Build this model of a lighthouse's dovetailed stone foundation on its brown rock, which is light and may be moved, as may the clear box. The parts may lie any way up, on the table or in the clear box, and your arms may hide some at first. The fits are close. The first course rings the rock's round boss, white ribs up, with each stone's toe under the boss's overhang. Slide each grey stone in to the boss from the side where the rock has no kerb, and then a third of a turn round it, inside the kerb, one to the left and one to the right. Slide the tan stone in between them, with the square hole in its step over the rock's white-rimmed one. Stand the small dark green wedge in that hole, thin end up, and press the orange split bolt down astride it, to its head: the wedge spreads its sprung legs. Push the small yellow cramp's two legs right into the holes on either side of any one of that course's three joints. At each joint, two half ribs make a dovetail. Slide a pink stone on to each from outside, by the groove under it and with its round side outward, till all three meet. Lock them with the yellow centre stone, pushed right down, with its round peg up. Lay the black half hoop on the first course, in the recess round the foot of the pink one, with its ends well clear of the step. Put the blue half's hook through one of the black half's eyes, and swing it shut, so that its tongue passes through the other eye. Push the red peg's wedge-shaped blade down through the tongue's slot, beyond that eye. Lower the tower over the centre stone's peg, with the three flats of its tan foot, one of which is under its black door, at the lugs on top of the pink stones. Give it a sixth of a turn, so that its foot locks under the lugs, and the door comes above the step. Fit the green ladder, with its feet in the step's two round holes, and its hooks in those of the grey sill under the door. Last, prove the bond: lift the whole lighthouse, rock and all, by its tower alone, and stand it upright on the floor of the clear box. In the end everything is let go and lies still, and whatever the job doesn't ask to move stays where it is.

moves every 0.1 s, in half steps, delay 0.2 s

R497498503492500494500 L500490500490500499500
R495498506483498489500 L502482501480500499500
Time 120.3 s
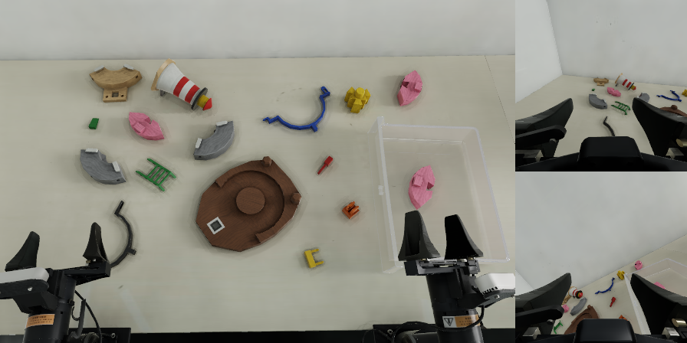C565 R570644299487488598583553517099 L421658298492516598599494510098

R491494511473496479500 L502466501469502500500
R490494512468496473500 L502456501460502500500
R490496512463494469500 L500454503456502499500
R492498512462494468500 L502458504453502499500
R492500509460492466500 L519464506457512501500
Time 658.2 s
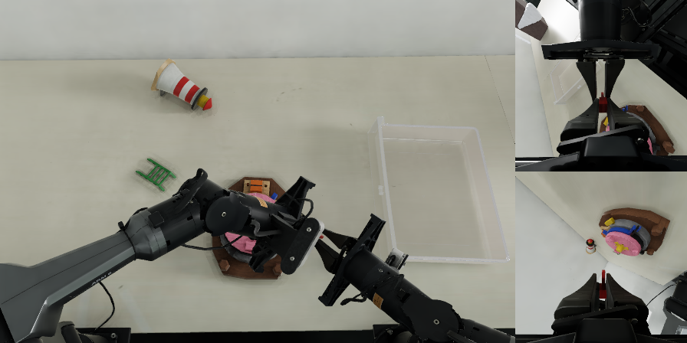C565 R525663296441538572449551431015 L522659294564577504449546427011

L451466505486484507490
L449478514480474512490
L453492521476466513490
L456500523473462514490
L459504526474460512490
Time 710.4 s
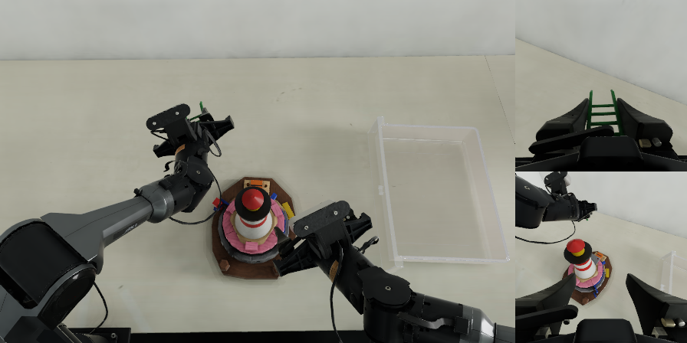C565 R519657302460565565586502551083 L472669364498545589593468518044

L578476514505526485490
L580476508503528484490
L583476505501530483490
L575478504500528484490
L578478498498530487490
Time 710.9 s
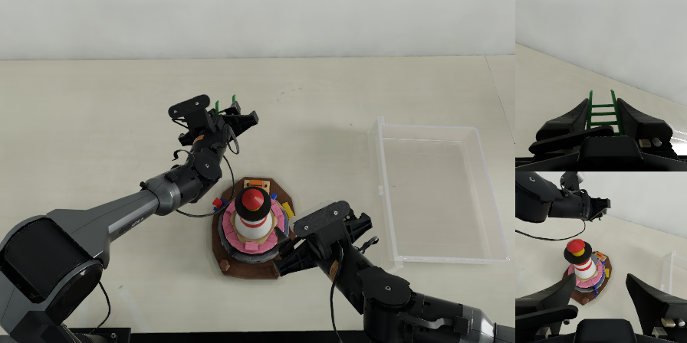C565 R519657302460565565586502551083 L489666366522544587590456500044

L582480494495532488490
L573482491496528489490
L574488484494530492490
L576492478491532492490
L562490482491526495490
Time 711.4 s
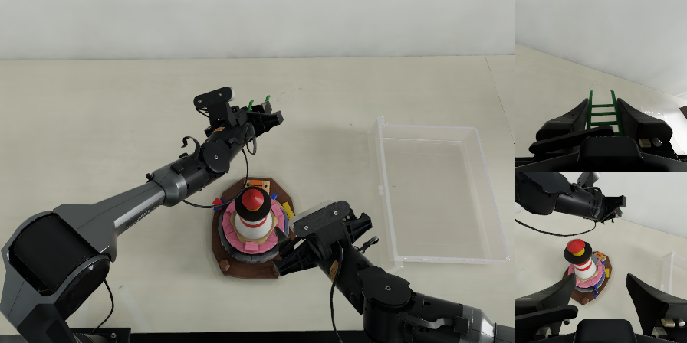C565 R519657302460565565586502551083 L507665363545547576583446484044

L562496474487528497490
L565500466484532500490
L548500475489524501490
L540508468482522506490
L538514462478524510490
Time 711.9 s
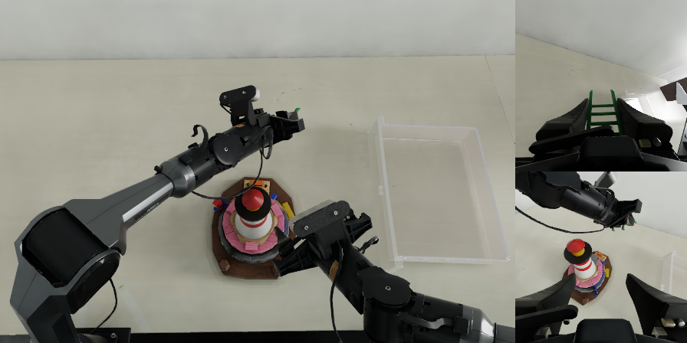C565 R519657302460565565586502551083 L519666357560553560577442474044

L530524455472526518490
L522532450471526522490
L502538454471518528490
L487540460471514533490
L470540467473506538490
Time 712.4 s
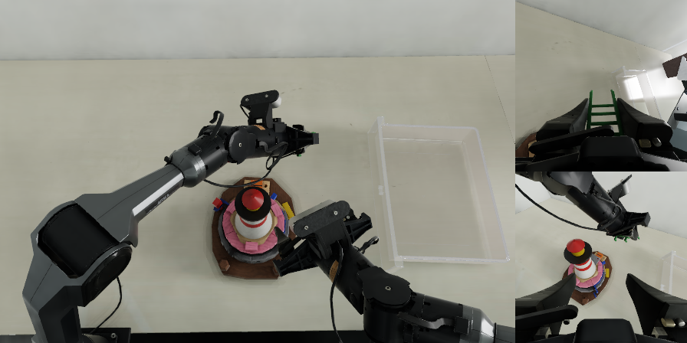C565 R519657302460565565586502551083 L524673348561571536579445473044

L458538472475502539490
L447534479479494540490
L441530483481492541490
L434526488485488542490
L434522491488486542490
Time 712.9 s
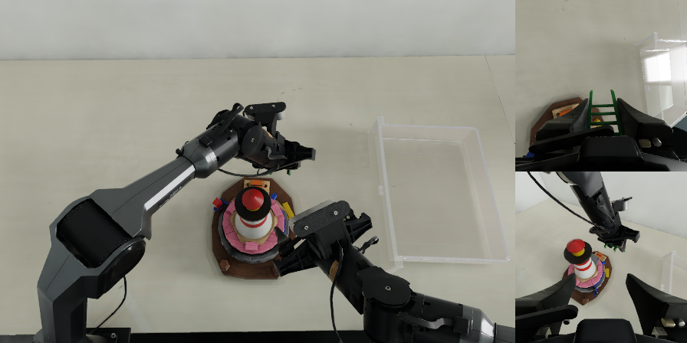C565 R519657302460565565586502551083 L516683341539591518592465481044

L451514495494488529490
L461512496496490523490
L466510497499490520490
L470508495497492519490
L474506499500494516490
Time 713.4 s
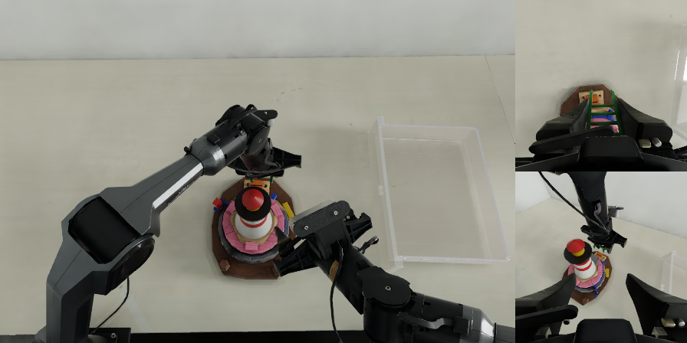C565 R519657302460565565586502551083 L505688338516598511598485490044

L484504497502496510490
L493502496503496505490
L495504493
L495506490
L495504490503500503490
